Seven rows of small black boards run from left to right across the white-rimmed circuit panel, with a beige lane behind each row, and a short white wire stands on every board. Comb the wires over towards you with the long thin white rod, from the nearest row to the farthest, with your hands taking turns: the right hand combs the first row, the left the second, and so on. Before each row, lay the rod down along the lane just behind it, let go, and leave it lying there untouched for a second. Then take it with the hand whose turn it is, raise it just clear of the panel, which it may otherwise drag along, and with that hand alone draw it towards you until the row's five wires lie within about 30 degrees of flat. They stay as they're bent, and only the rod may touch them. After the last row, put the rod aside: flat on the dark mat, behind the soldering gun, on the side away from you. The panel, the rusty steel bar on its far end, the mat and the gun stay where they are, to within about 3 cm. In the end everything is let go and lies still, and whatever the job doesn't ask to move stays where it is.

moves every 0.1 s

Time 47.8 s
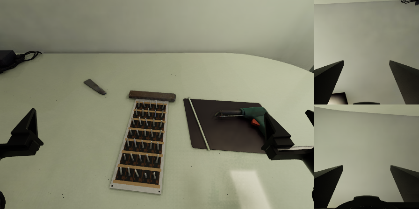C546 R571560302498502600400506498088 L421558302491495600401495491088

R495507502495500500460 L502503501498503501460
R489514505489499500460 L504505501497505503460
R477526510480497500460 L505511502493509506460
R470534513474498500470 L508515504490515509470
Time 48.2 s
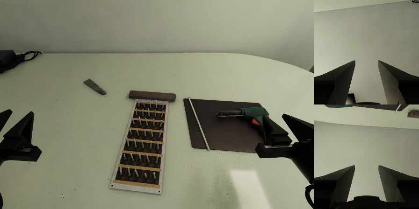C546 R566567305498520598400506497038 L426561302507501600401489507038

R464541515470497499482 L507520505487517512482
R462543515470497499493 L507523506486518513493
R463544516470497498500 L511526507484520512500
R463543516470497498500 L513528508483521511500
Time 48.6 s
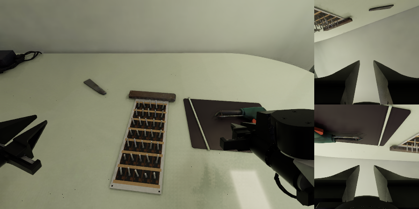C546 R552583311495556583400504491026 L431569304533521592412472538026

R467545514470498499500 L515529508483522511500
R471548512470498498500 L516530508482522510500
R481545508474498498500 L518530508482523510500
R490541504478499499500 L521529508482525511500
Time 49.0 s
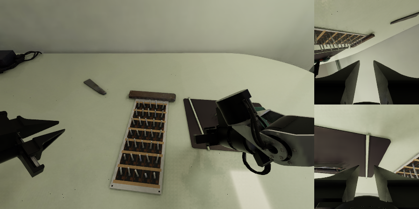C546 R541601314493582557401501486026 L438580307552546572434469568026

R498530502487501499500 L520529507483525511500
R501521501494501499500 L519529506483524512500
R501511499 L517531505483524513500
R501504500 L517531505483525513500
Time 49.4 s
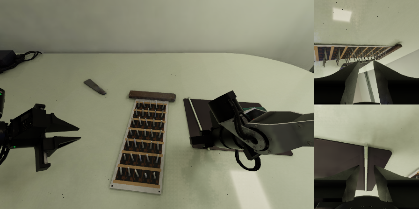C546 R541607315494586550401501486026 L445591308561568541466476591026

L514530504483525512500
L513529503484525512500
L510527502485522512500
L508524501487520511500
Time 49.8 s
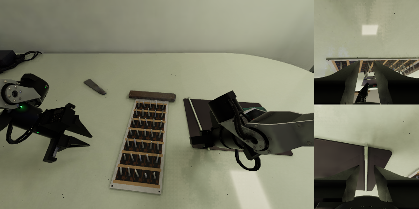C546 R541607315494586550401501487026 L449602308556583507499493600026

L506519501491514507500
L505516501494509505500
L503512500497505503500
L503509500499503501500
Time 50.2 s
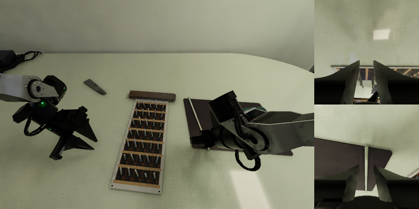C546 R541608315494586550401501487026 L450607308551586495509500600026

L501505501
L501503501
hold
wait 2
R500507499
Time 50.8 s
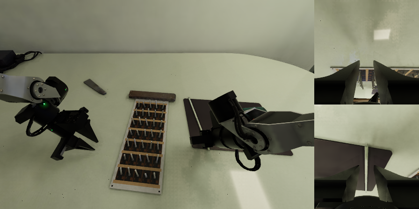C546 R541608315494586550401501487026 L451608308551586495510500600026

R500513499
R500517498
R500516498
R500511498
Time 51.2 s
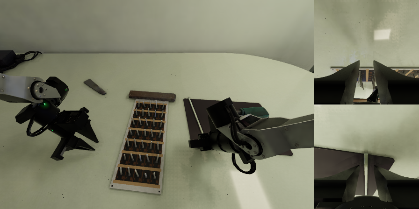C546 R541613315494586550401500487026 L451608308551586494510500599026

R500508498
R500504499
R500503499
R500503499
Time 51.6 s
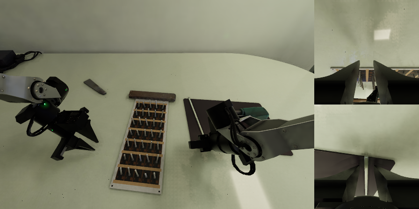C546 R541614315494586550401500487026 L451608308551586494510500599026

R500503499
R500503499
R499503499
R499503499
R500503499
R500503499
R500503499
R500503499
R500503499
R500503499
R500503499500500500474
R500503499500500500474
R500504497499500500486
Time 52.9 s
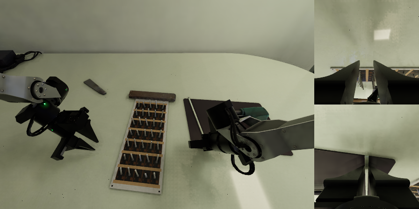C546 R541613316494585552401500488006 L451608308551586494510500599026

R500503497498500500495
R500503497498500500495
R500503498499499500495
R499498497
R498493497
R497482496
R495471497
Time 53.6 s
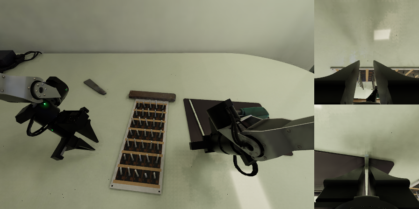C546 R541612313495588548401501487006 L451608308551586494510500599026

R490464498502492501495
R485460499503485501495
R479468494503476501495
R473476489503471502495
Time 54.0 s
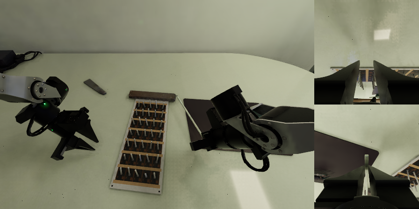C546 R535602309483588545407500463006 L451608308551586494510500599026

R469487483502469501495
R467494479502468501495
R465498478502468501495
R466499478502468501495
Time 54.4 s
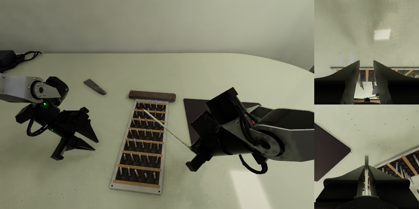C546 R523600300464587533432500427006 L451608308551586495510500599026

R468499479502468501495
R470499482502468501495
R475498487502469501495
R479497489501469501495
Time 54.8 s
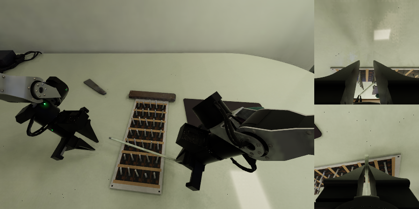C546 R513602292452587514471500404006 L451608308551586495510500599026

R485497493501477501495
R488496497502485501495
R493496500502493501495
R496496502501497501495
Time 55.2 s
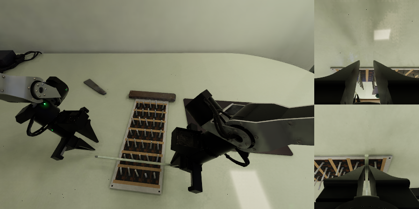C546 R510602290450587505489499401006 L451608308551586495510500599026

R498496502
R498495503
R498495503
R498495503
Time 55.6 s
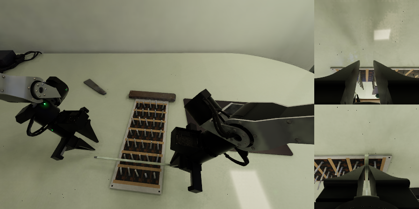C546 R509602290450587504490499401006 L451608308551586495510500599026

R499497502
R499498501
R499498501
hold
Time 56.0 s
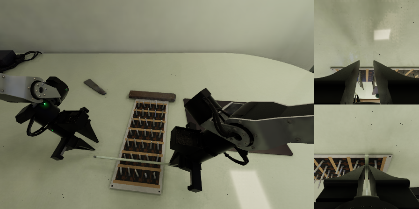C546 R509601290450586505490500401006 L451608308551586495510500599026

hold
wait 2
R501508500
R501515501
R501523500
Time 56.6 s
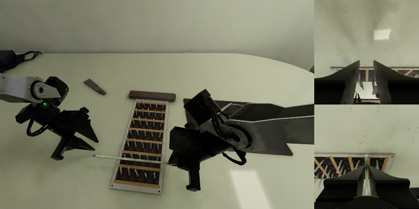C546 R508603291449586506490501400006 L451608308551586495510500599026

R503530498
R503526498500501498495
R503520497
R501513498
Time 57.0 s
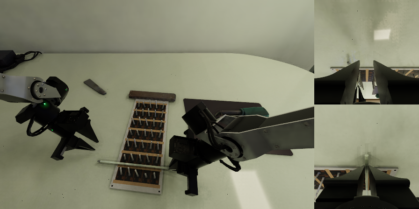C546 R509611291450586507490502401006 L451608308551586495510500599026

R500510498
R501507498
R501504498
R500502499
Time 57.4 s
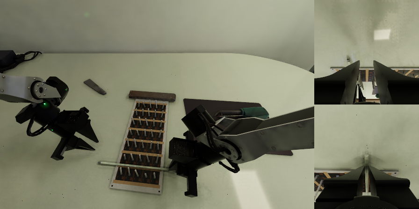C546 R509613291450586506490502400006 L451608308551586495510500599026

R500502499
R500502499
R500502499
R500502499
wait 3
R500501499499500500522
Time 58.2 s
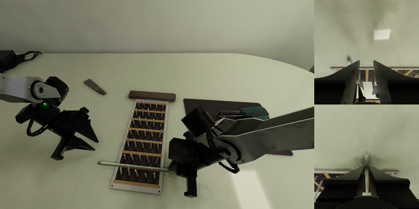C546 R509613291450586506490502401008 L451608308551586495510500599026

R500501499499500500522
R500500500500500500516
hold
hold
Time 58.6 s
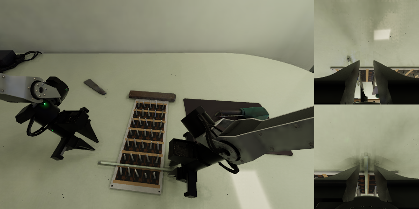C546 R509614290451587506490501401026 L451608308551586495510500599026

hold
hold
R500500500
R500501500
hold
R500501500
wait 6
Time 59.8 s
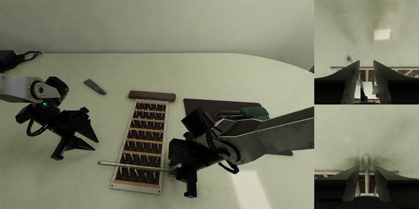C546 R509614291450587506490501401026 L451608308551586495510500599026

R500501500500500500474
R500501500500500500474
R501501499499500500486
R501500500499500500495
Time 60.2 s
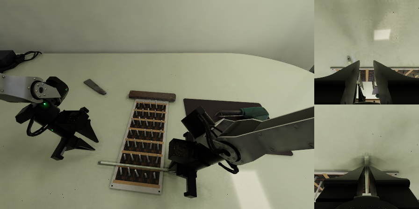C546 R509614291450586506490502401006 L451608308551586495511500599026

R501500500500500500495
R500500500500500500495
R500497498
R500494497
R500495490
R498495484
R498498478
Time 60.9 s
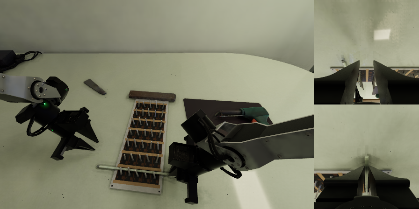C546 R509613286451587506489500401006 L451608308551586495511500599026

R497499476
R497500478
R498500479
R499488494
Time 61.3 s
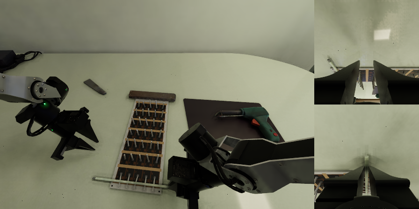C546 R508613278451587505490500401006 L451608308551586495511500599026

R500477506
R500470526
R500468541
R501477549
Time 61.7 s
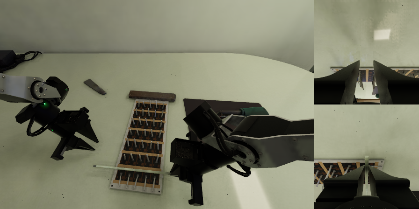C546 R509604287451587505490500400006 L451608308551586495511500599026

R502486551
R502500541
R501507532
R500517517
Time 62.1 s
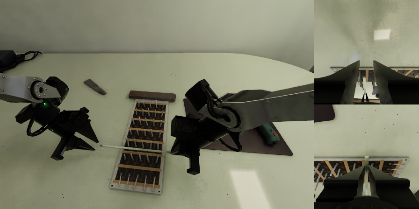C546 R510604300451587505489500401006 L451608308551586495511500599026

R500522510
R499522502
R501522498
R500516498
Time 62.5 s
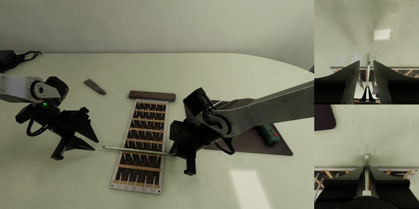C546 R510612302450587506489501401006 L451608308551586495511500599026

R500511498
R500504500
hold
hold
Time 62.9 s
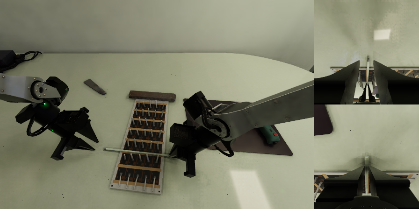C546 R510614302450587506489501401006 L451608308551586495511500599026

hold
R500501500500499500520 L505501500
R500501500500499500520 L511503500
R505495499500500500515 L521506499
R509487500 L527509498
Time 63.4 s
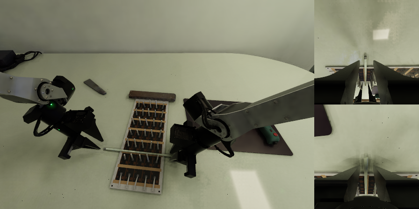C546 R511613301450587506490501401024 L456609309551586496510499599026

R520484507 L525510496
R527483515 L520510495
R529489522 L514509496
R525493526 L511508496
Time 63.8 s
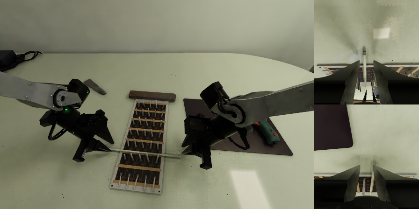C546 R521609306451587505490501400024 L463612309551586495511499599026

R518496522 L507506496
R514499515 L504505496
R506498507 L502503497
R503498504 L501502498
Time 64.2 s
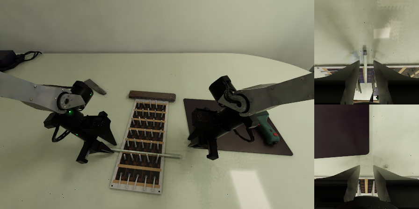C546 R526609311451587506489501401024 L465613308551586495511499599026

R500498501 L500501498
R500498501 L500501498
R500498501
R500498501
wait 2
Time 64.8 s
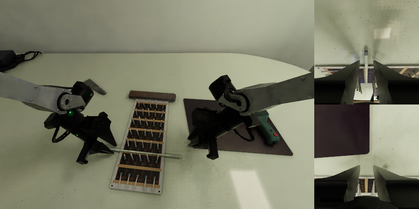C546 R525609311450587506489501401024 L465613308551586495511500599026

hold
hold
L500500500500500500474
L500500500500500500474
L500500500500500500487
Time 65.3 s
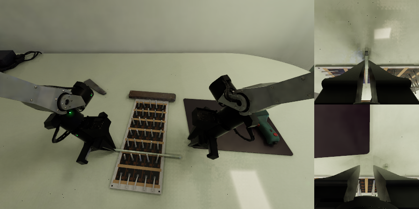C546 R526609311450587506489501401024 L465613308551586495511500599005

L500500500500500500495
L500500500500500500495
L500500500500500500495
L500497499
L500494498
L499494490
L498496483
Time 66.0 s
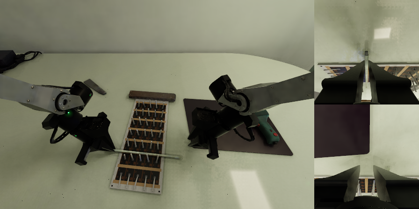C546 R526609311450587506489501401024 L464612306551586494511500599006

L497499477
L497500475
L497500476
L498500478
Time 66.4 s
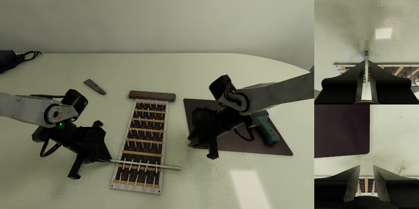C546 R526609311450587506489501401024 L463612297551586494511500599006

L499489492
L500477505
L502471526
L504469542
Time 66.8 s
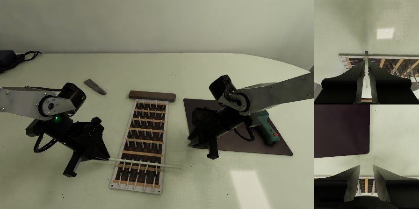C546 R526609311450587506489501401024 L464605299550586493511502599006

L505478551
L504488553
L503501544
L501509534
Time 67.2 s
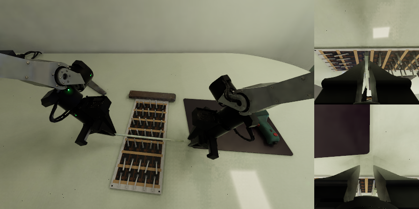C546 R526609311450587506489501401024 L466602316551586494511500599006

L500519518
L499525509
L498525502
L497523498
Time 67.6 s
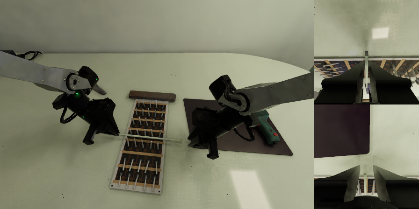C546 R526609311450587506489501401024 L467610319551586495511499599006

L497517497
L497512498
L498506499
L498502500
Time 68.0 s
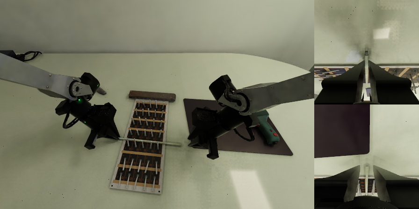C546 R526609311450587506489501401024 L466613318550586494511500599006

L498501501
L498501501
L498501501
L498501501
L498500500
hold
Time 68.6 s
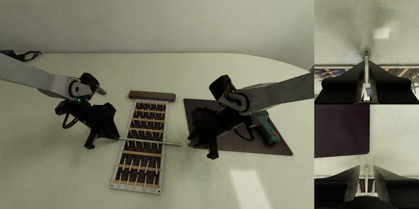C546 R526609311450587506489501401024 L466614319551586494511500599006

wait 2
R494502501 L499500500500500500520
R489503501 L499500500500500500520
R480506502 L495494501500500500515
R474508503 L491487502
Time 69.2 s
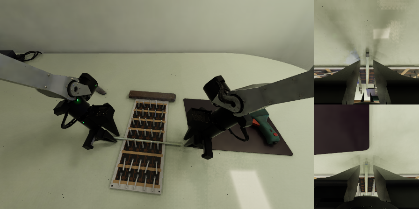C546 R521610311450587505489500401024 L465613318551586493512501599024

R475509503 L483484512
R480508503 L479483524
R486507503 L478489532
R489506502 L480495532
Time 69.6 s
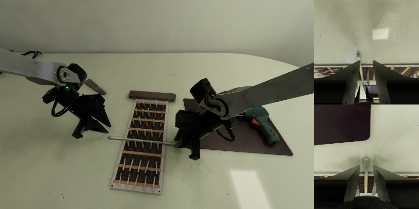C546 R514613312450587505490500401024 L457608325551586494512500599024

R492505501 L485499526
R494504501 L490500519
R496502501 L496500511
R497501501 L499499505
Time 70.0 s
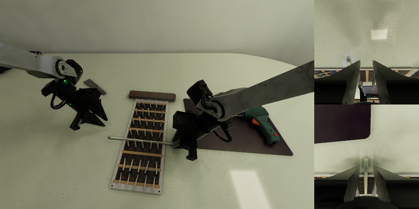C546 R513614312450587505490500401024 L453608331551586494511500599024

R497501501 L500499502
R498501501 L500499502
R498501501 L501499502
L501499502
